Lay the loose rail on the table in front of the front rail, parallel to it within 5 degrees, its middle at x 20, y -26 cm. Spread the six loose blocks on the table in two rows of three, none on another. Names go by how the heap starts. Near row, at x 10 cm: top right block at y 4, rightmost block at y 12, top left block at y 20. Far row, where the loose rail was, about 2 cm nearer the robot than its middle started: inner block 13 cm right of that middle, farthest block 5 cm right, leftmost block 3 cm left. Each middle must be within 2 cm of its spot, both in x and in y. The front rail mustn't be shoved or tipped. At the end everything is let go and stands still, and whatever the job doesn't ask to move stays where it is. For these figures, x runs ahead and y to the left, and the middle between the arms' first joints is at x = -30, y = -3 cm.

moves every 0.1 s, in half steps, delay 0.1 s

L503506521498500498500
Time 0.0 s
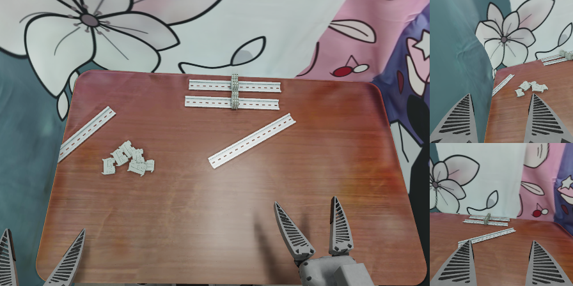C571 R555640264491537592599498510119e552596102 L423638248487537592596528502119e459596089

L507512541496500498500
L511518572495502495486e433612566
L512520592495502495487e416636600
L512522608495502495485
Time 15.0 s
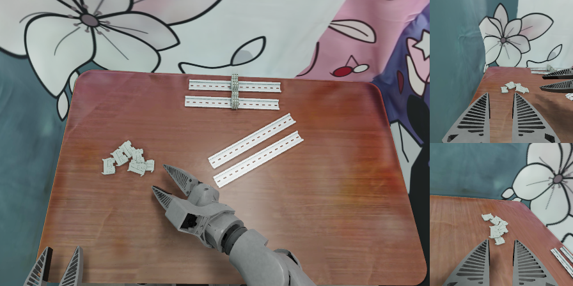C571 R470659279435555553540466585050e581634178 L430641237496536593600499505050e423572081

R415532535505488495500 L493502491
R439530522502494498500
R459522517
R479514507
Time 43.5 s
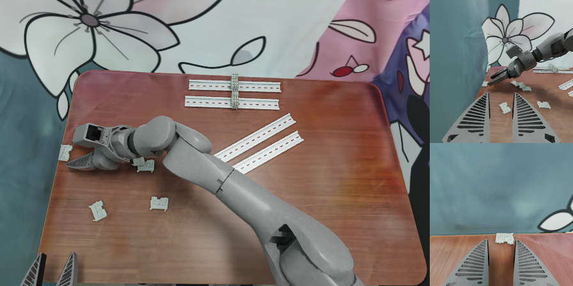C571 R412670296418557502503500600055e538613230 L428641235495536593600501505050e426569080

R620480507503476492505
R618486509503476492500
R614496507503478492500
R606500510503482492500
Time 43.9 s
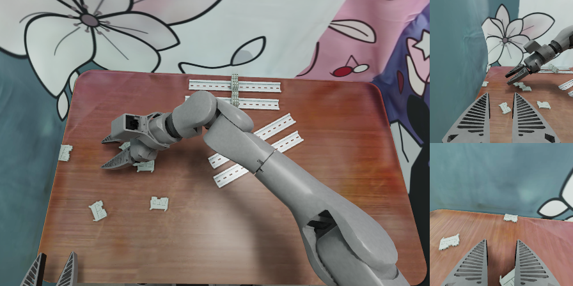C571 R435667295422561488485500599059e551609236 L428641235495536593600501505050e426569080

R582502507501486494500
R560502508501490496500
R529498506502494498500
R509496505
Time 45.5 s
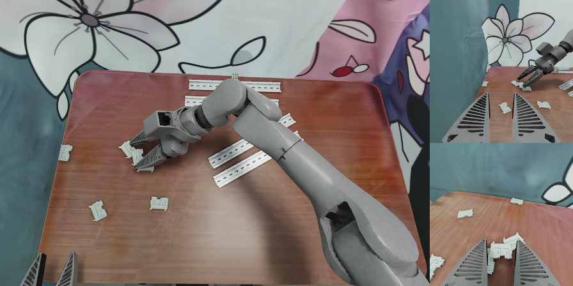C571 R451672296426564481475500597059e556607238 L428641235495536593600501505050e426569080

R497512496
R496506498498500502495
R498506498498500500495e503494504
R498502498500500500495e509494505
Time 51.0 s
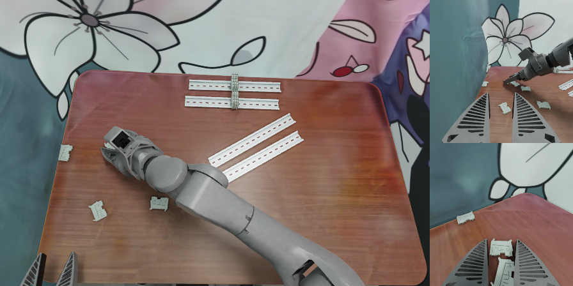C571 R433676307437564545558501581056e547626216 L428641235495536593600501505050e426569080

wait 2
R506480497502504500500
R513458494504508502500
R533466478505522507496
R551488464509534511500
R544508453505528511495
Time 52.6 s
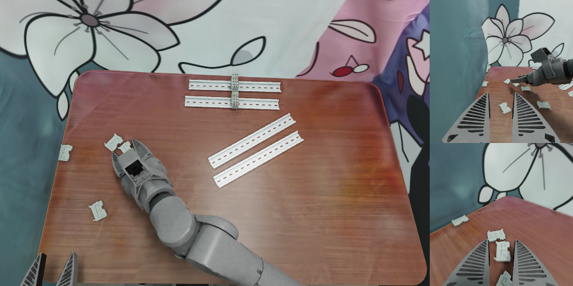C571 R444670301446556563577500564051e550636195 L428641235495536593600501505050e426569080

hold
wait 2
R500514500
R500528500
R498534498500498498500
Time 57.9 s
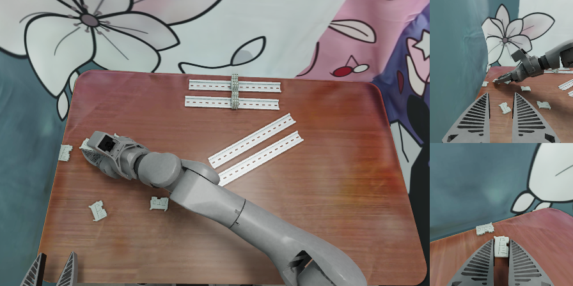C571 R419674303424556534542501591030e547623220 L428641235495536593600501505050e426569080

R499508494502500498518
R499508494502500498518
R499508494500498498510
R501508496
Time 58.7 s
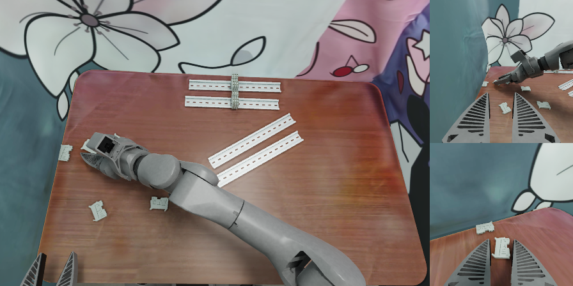C571 R418675302425556535542500591045e547624220 L428641235495536593600501505050e426569080

hold
hold
hold
hold
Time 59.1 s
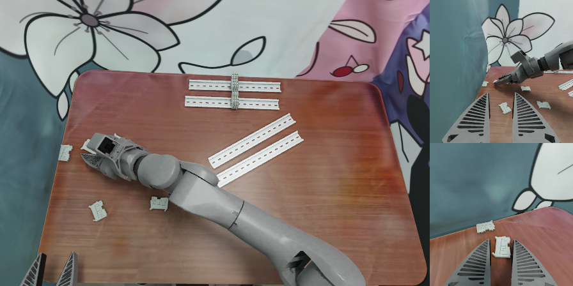C571 R418675302425556534541500591045e547623221 L428641235495536593600501505050e426569080

R506478497500498498500
R515458494499494496500
R554458489496482485500
R589470483495470473500
R613484482496466467500
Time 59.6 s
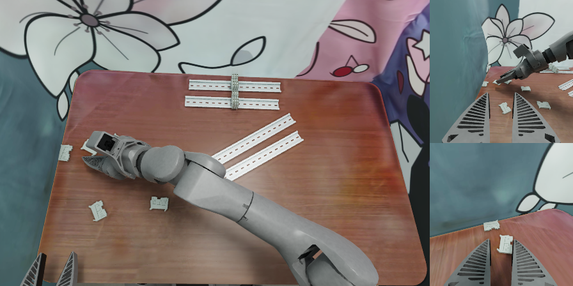C571 R424670298426562525532500595045e551619226 L428641235495536593600501505050e426569080

R619488483496466465500
R617496487496468469500
R610498494498472471500
R585498501501480480500
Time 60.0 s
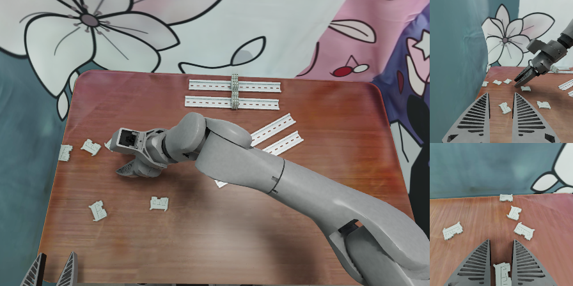C571 R446671290439579503506500600045e562606238 L428641235495536593600501505050e426569080

R560494506502486486500e520472515
R530496502501492494500e507490505
R508498499
hold
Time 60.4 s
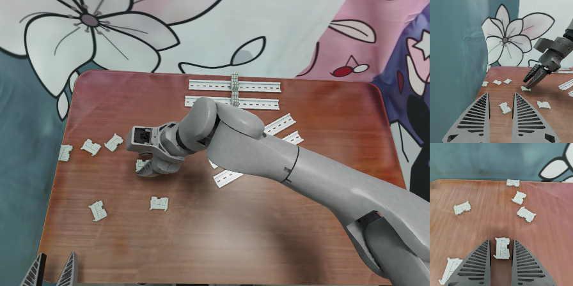C571 R457671290446584498497500600045e566600242 L428641235495536593600501505050e426569080

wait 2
R498512500
R496526499500502500500
R496532499
R494528497
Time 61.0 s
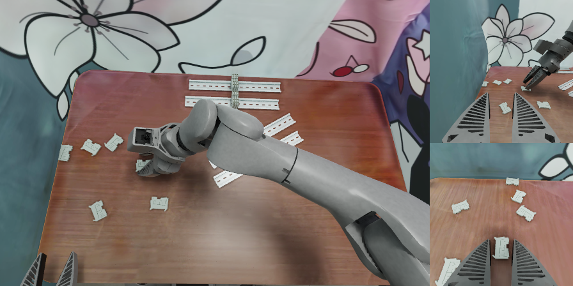C571 R456673290446584499498500600045e566601241 L428641235495536593600501505050e426569080

R496520498
R498514498
R500508500500502500495
R498504500500502500495
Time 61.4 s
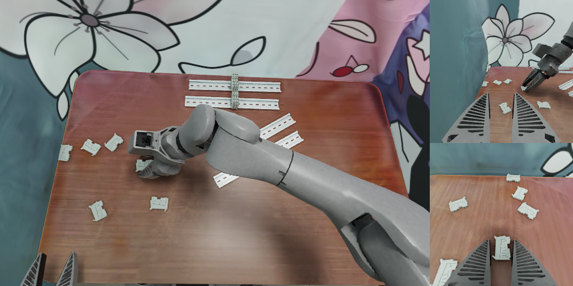C571 R456676290446584499498500600045e566603240 L428641235495536593600501505050e426569080

R498502498500500500495
R500502500500500500495
R500502500500500500495
R498502500500500500495
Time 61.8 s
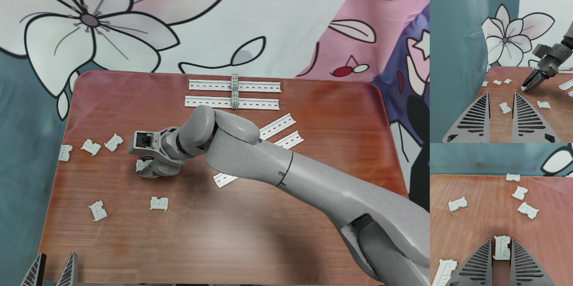C571 R456677290446584499498500600038e566603240 L428641235495536593600501505050e426569080

R500502500500500500495
R500502500500500500495
R500502500500500500495
R500502500500500500495
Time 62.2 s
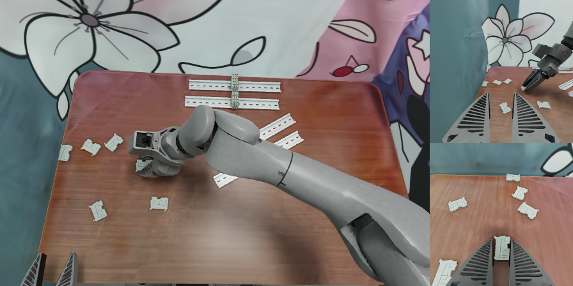C571 R456677290446584499498500600034e566603240 L428641235495536593600501505050e426569080

R500494500500500500508
R500486500
R500474500
R500466502
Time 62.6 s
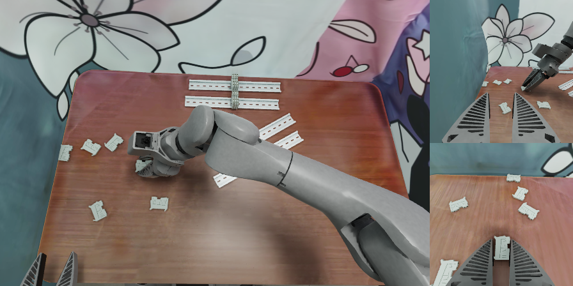C571 R456676290446584499498500600034e566603240 L428641235495536593600501505050e426569080

R500470502
R502478502
R502486502
R500492502
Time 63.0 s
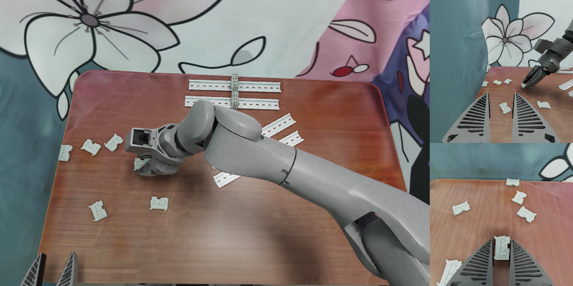C571 R456672290446584499498500600034e566601241 L428641235495536593600501505050e426569080

R500494500
R500494500
R500494500
R500494500
R500496500
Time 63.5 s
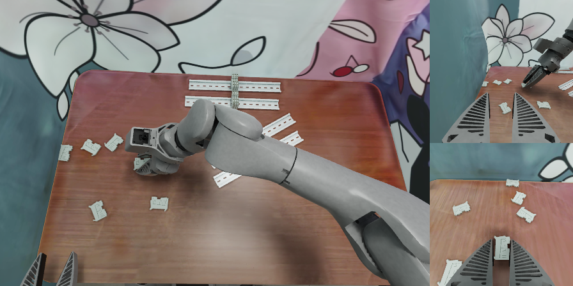C571 R456671290446584499498500600034e566601241 L428641235495536593600501505050e426569080

hold
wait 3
R496496481500498500500
R490492464500494500500
R483494441500490500500
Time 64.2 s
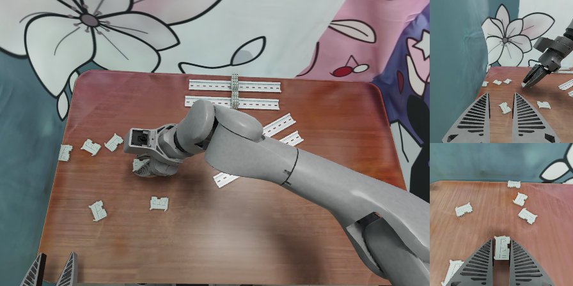C571 R455670288446584498497500600034e566601241 L428641235495536593600501505050e426569080

R480496423500488500500
R480504409498486500500
R480510407498484500500
R482518421500488500500
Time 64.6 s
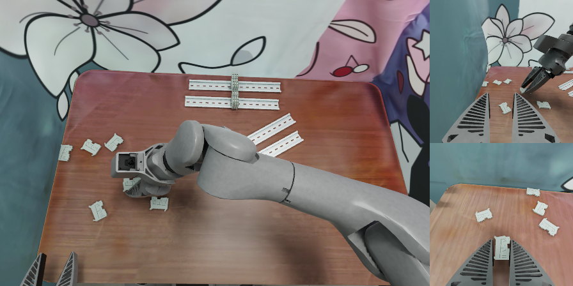C571 R451668273445584493488500599034e567602240 L428641235495536593600501505050e426569080

R484522435500490500500
R490530452498494498500
R492534471
R496530485
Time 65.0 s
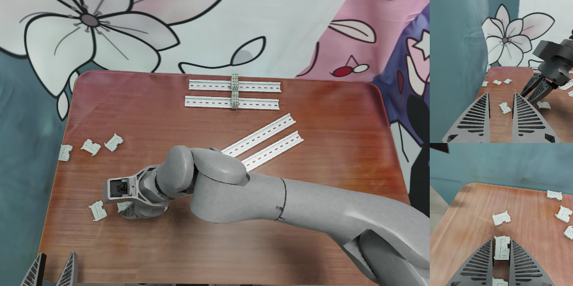C571 R448672262446584490483500598034e567605238 L428641235495536593600501505050e426569080

R499526492
R498518498
R498514498
R498508498502500500514
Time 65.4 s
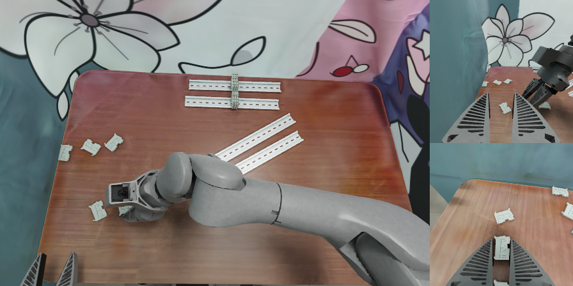C571 R448675261447584490483501598034e567607237 L428641235495536593600501505050e426569080

R498508498502500500513
R498506498500498500508
R500506500
R500504500
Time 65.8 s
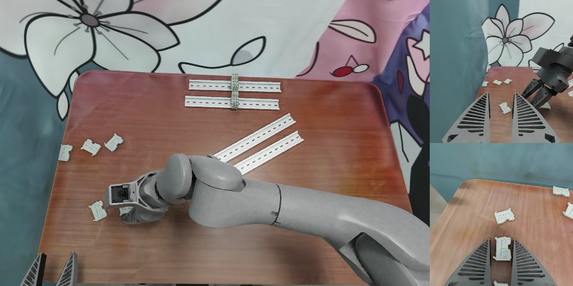C571 R448676260446584490482501598045e567607237 L428641235495536593600501505050e426569080

hold
hold
hold
hold
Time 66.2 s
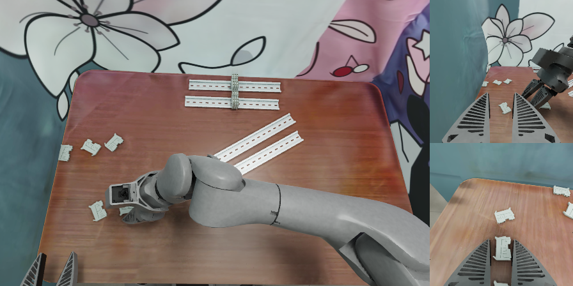C571 R448676260446584490482501598045e567607237 L428641235495536593600501505050e426569080

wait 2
R502476502
R502452502
R529426508501512504505
R558416516501520506505
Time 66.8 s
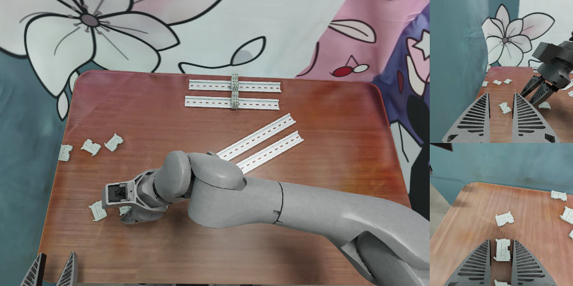C571 R448669261445583491483500599046e568606237 L428641235495536593600501505050e426569080

R606440520499532510511
R632456527500542512509
R651480520496546512512
R652484514496544512509e629508388
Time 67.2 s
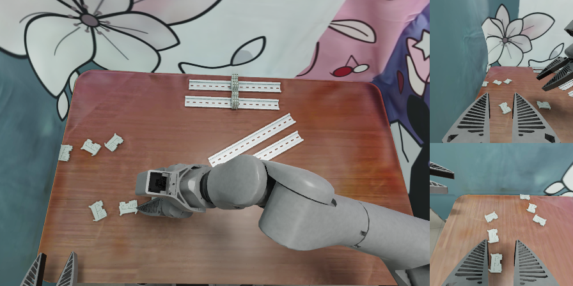C571 R467652269436577508507496600058e585608228 L428641235495536593600501505050e426569080

R634494505495538509510e616486396
R620492509497534508507
R587500501495524505506
R561508494496516501500
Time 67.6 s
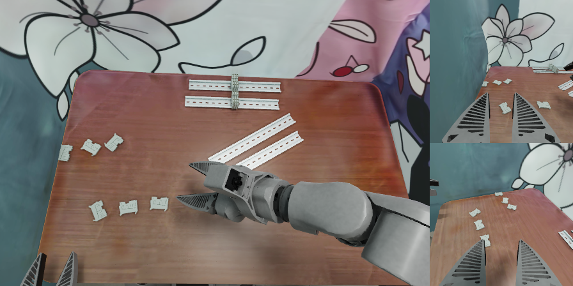C571 R491645274434571525533498594068e606607209 L428641235495536593600501505050e426569080

R531508494498508502500e532474470
R509510489e520480488
R505506495
R502504496
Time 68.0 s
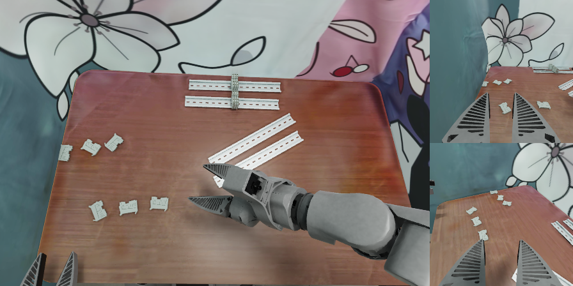C571 R497646273434570528538500592070e612603203 L428641235495536593600501505050e426569080

R501502496
hold
hold
hold
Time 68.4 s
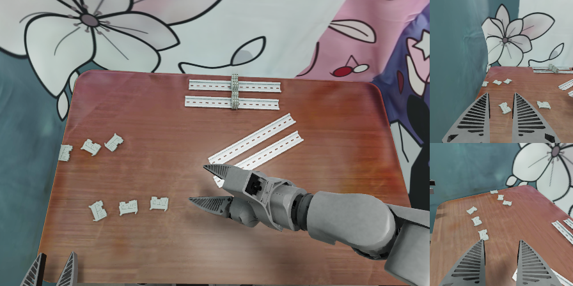C571 R497646273434570527538500592070e612603202 L428641235495536593600501505050e426569080

hold
hold
hold
hold
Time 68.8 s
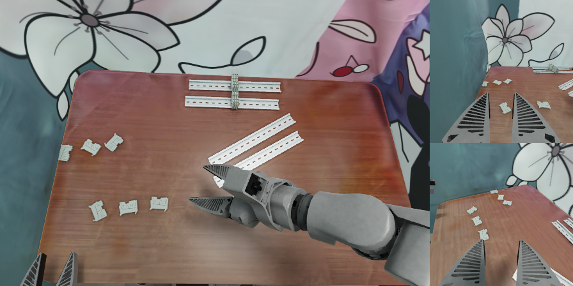C571 R497646273434570527538500592070e612603202 L428641235495536593600501505050e426569080

hold
hold
hold
hold
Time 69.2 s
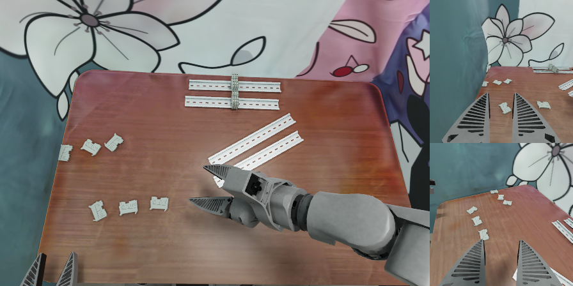C571 R497646273434570527538500592070e612603202 L428641235495536593600501505050e426569080

hold
hold
hold
hold
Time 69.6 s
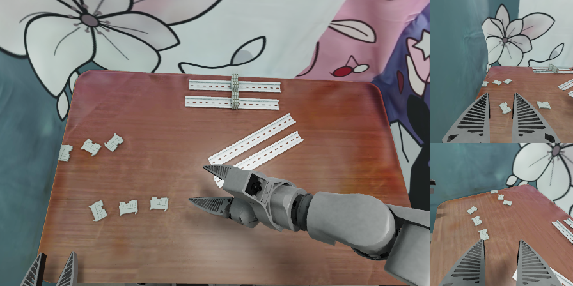C571 R497646273434570527538500592070e612603202 L428641235495536593600501505050e426569080

done
